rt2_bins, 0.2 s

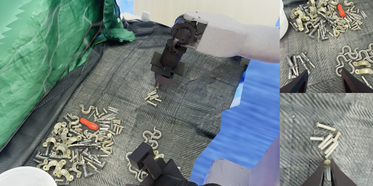R 463 -92 42, 20 25 -95, 96 16 25, 9. L 378 240 113, 73 -20 -65, -27 -96 0, 49. Camera 282 434 684, 27 -57 -78, -91 -43 0

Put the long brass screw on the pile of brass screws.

0 122 132 124 128 127 127 243 128 128 128 128 128 128 114
